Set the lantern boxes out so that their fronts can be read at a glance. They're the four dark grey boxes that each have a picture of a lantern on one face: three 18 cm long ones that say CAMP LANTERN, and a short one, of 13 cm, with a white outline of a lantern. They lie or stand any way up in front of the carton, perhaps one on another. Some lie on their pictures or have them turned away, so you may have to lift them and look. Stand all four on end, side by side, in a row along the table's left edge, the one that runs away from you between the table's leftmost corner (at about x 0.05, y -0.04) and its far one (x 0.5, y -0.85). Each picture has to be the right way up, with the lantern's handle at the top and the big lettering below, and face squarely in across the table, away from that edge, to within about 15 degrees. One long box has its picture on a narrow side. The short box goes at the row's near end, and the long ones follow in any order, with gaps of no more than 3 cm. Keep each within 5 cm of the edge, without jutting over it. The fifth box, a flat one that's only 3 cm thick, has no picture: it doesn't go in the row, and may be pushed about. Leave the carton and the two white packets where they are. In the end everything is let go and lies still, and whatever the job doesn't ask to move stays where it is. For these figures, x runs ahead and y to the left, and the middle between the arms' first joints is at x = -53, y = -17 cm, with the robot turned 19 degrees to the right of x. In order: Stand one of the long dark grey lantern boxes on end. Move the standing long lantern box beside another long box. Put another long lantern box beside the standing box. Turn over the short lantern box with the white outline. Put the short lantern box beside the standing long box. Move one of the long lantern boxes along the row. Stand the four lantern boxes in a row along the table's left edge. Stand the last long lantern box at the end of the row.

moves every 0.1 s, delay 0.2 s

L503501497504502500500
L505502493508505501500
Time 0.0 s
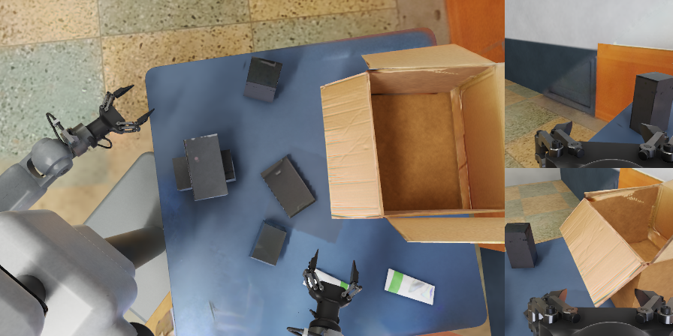C586 R549773218524560576596499471090e466734094 L423807324573527563566497425089e304789217

L508508488511508502500e482491514
L509510486514509501500e481491516
L509513485515509502500
L508515486515509502500
L508513487515509502500
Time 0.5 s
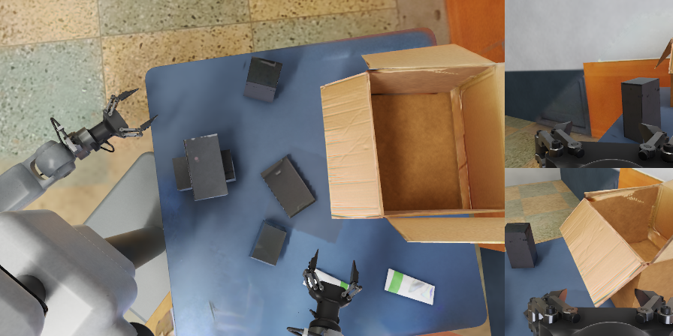C586 R549773218524560576596499471090e466734094 L428808319580513558556516419089e298786222

L508514488515509502500
L508512488515510502500
L507513490515509502500
L507512491515509502500
L507513490515509502500
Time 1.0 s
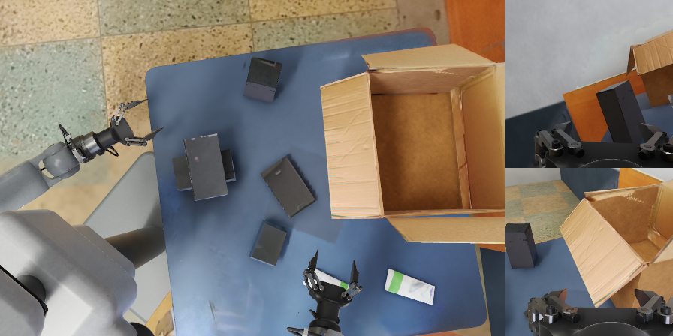C586 R549773218524560576596499471090e466734094 L432812312589500545541542419089e296786228

L506512491516509501500
L506513491515509501500
L506513492515509502500
L506511492515509502500
L506511493516509502500e499501530
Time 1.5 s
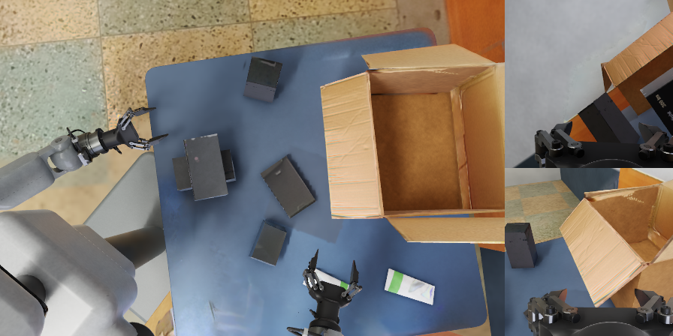C586 R549773218524560576596499471090e466734094 L436817306596491528527565429089e298789236

L505511494516509501500e498499535
L505511493515510502500
L505511492515509502500
L504509494516509501500e501497533
L504509495515509501500e500494539
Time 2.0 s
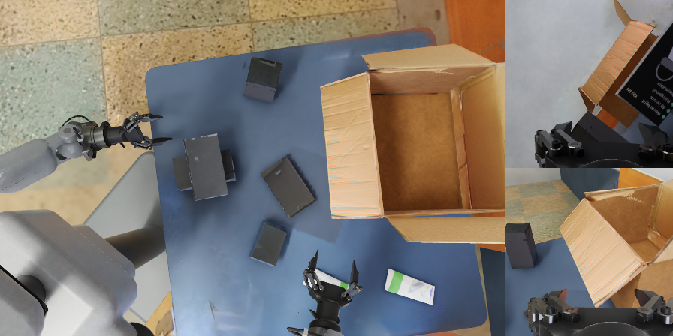C586 R549773218524560576596499471090e466734094 L438821302599488508515584447089e299790249

L504511495516510502500
L505509493516510502500
L503508496515509502500e503492534
L503506497515508501500e501488539
L501507498509506501500
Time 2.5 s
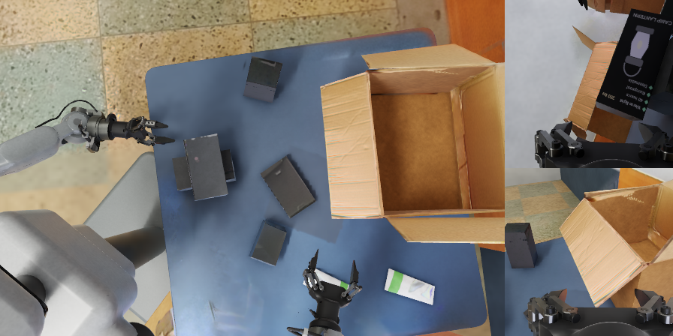C586 R549773218524560576596499471090e466734094 L440825298599490488507596471089e301789262

L502506497509506501500
L502507496513508502500e504490528
L502504498515508501500e504486534
L501506497515508501500
L501505497507505501500
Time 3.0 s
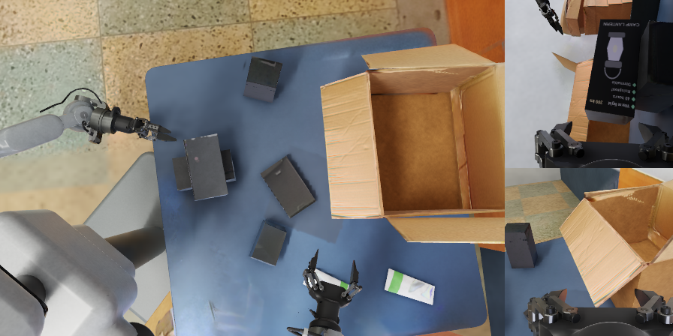C586 R549773218524560576596499471090e466734094 L441827297596496474503600494089e302785275

Le501496508
Le500496505
hold
hold
hold
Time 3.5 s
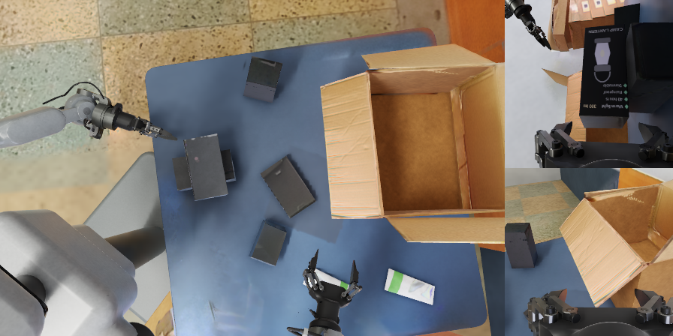C586 R549773218524560576596499471090e466734094 L442829296595498469502600500089e304782281

L505500498
L511499496501499500500
L518498493
L522497491e510502510
L522497491e512501513
L520499491501500499500
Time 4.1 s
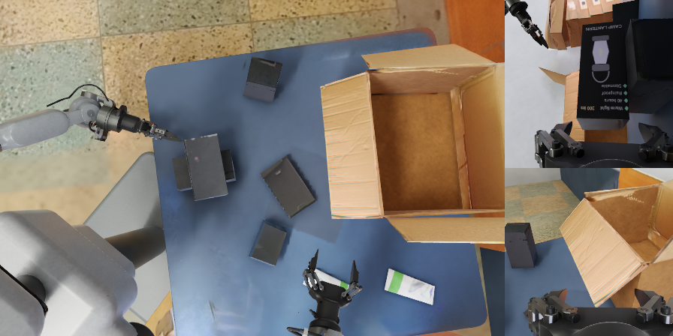C586 R549773218524560576596499471090e466734094 L448829294596498471502600500089e306784281

L519499492
L518500493
L515500496e510501509
L514500496e509499511
L507501497500501501460
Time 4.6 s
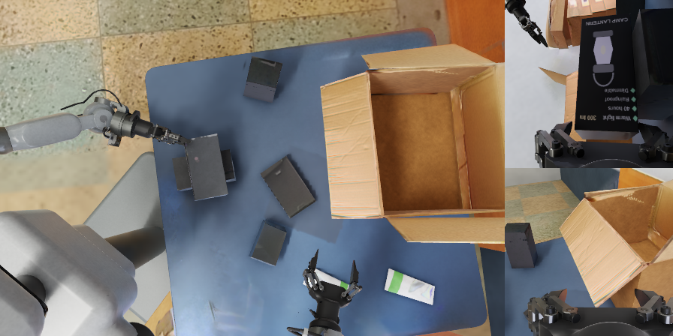C586 R549773218524560576596499471090e466734094 L457828291596497472503600501089e311786283

L502501498500501501460
L500501499500500500460
L500500500500500500460
L500494500500500500460e498494508
L500489499500500500460e496491510
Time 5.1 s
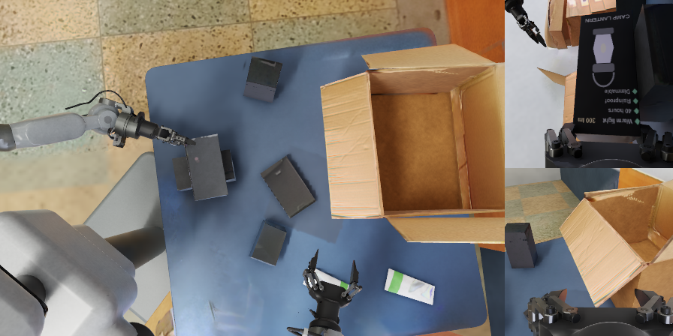C586 R549773218524560576596499471090e466734094 L459828290596498471503600501072e312785286

L501483499
L502478498
L502482499
L502489500
L501496500
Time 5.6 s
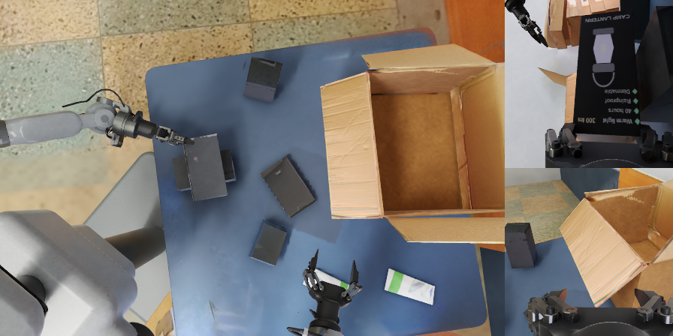C586 R549773218524560576596499471090e466734094 L458823290596499471501600501072e311783288

L501496500
L501496500
L501496500
L501497500
L501498500
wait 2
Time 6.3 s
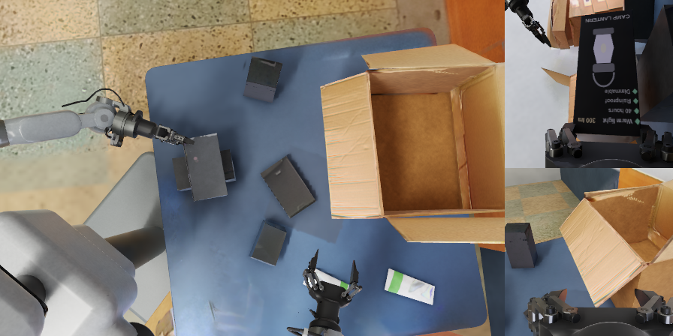C586 R549773218524560576596499471090e466734094 L459822290596498471502600501072e310782289

hold
L500493501504502502490
L501487502508504505490
L502478505513506506490
L503474505515507507490
L504473507516507508490
L504473507517506508490e500474525
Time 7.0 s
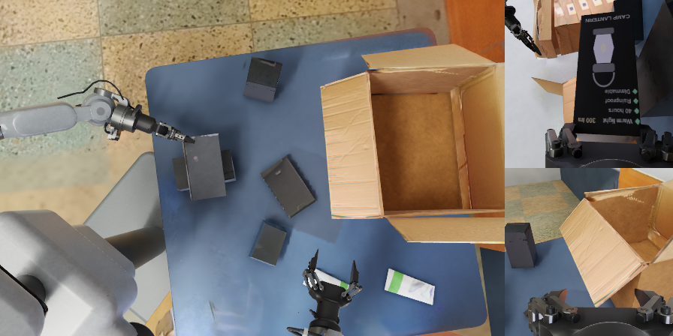C586 R549773218524560576596499471090e466734094 L459817291593512465493598517072e309776294

L505473508518505507490e501473524
L504475507518505507490
L504476506517504506490
L504476508518503506490
L504476510519502505490e505480517
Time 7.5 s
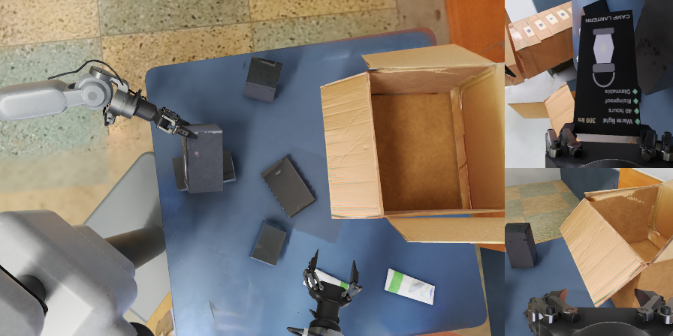C586 R549773218524560576596499471090e466734094 L461805296586536465483587546072e310765304

L505476511519502504490e506479517
L505482512520501505490
L506485513520500504490
L507490513519499503490
L507496515519498503490e509490510
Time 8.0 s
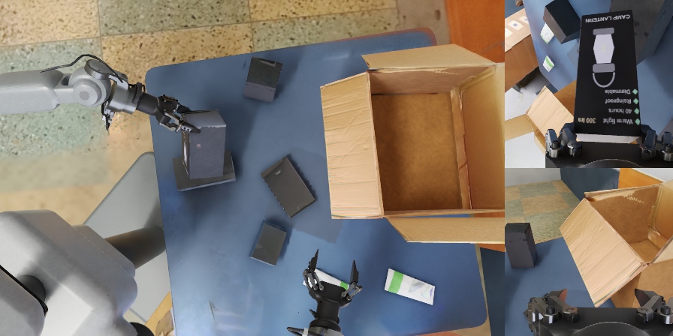C586 R549773218524560576596499471090e466734094 L464795302582553479477565573071e313759311

L506505514519497502490e508491509
L505510515519496501490
L503517510518496501490
L503519508517495501490
L502523504516495501490
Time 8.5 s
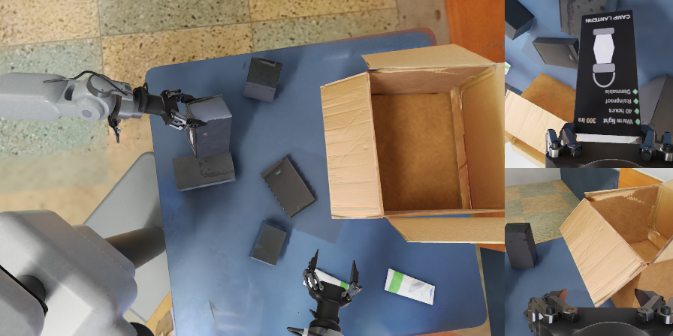C586 R549773218524560576596499471090e466734094 L467797309581559500472539588071e317757313

L502524503515495500490
L500523502514495499490
L500522503513495499490
L500520502511496499490
L499519504510496499490
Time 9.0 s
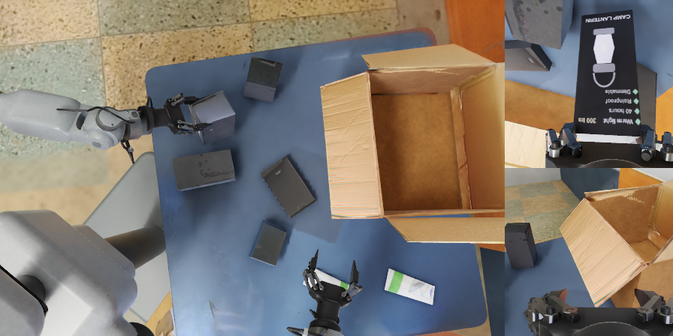C586 R549773218524560576596499471090e466734094 L468808312581553525463512592071e321765311

L498512505506497500490
L499511503504497500490
L500509505505497500490
L498510503503498500490
L498508505
